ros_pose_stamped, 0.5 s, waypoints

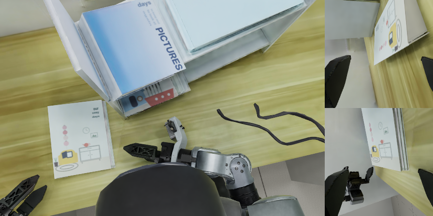R 147 56 74, 33 89 -32, -19 -27 -94, 81. L 117 279 84, 62 -69 -38, -29 24 -92, 81. Camera 119 0 712, 18 -4 -98, -19 -98 0
right_pose: {position: {x: 0.1467, y: 0.0564, z: 0.0740}, orientation: {x: -0.793, y: 0.177, z: -0.080, w: 0.577}}
right_gripper: {position: 0.0810}
left_pose: {position: {x: 0.1173, y: 0.2791, z: 0.0835}, orientation: {x: -0.319, y: 0.767, z: -0.525, w: 0.185}}
left_gripper: {position: 0.0812}

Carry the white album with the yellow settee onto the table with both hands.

right_pose: {position: {x: 0.1472, y: 0.0590, z: 0.0812}, orientation: {x: -0.783, y: 0.176, z: -0.082, w: 0.591}}
right_gripper: {position: 0.0816}
left_pose: {position: {x: 0.1086, y: 0.2828, z: 0.0716}, orientation: {x: -0.319, y: 0.787, z: -0.499, w: 0.172}}
left_gripper: {position: 0.0815}
